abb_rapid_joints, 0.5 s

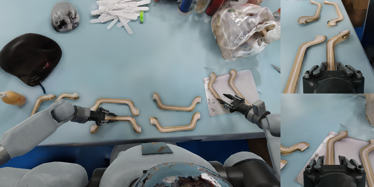R joints -115 45 56 103 23 -16 -40, 314 -413 38, 61 36 -71, 50 -87 0, 41. L joints 58 -16 28 -106 -19 -5 40, 237 159 10, -5 -70 -71, -100 8 -1, 24. Camera 107 37 1015, 25 -2 -97, -6 -100 0
T_ROB_R: MoveAbsJ [-114.8,45.4,56.4,103.1,23.3,-15.6,-39.7], vmax, fine, tool0;
T_ROB_R: g_MoveTo 41.4;
T_ROB_L: MoveAbsJ [57.7,-16.3,27.7,-105.6,-19.3,-4.5,40.4], vmax, fine, tool0;
T_ROB_L: g_MoveTo 24.3;

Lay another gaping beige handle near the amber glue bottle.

T_ROB_R: MoveAbsJ [-122.3,44.0,62.4,109.6,22.7,-13.1,-45.8], vmax, fine, tool0;
T_ROB_R: g_MoveTo 46.8;
T_ROB_L: MoveAbsJ [57.2,-9.8,26.4,-110.9,-24.0,-4.0,41.0], vmax, fine, tool0;
T_ROB_L: g_MoveTo 0.0;
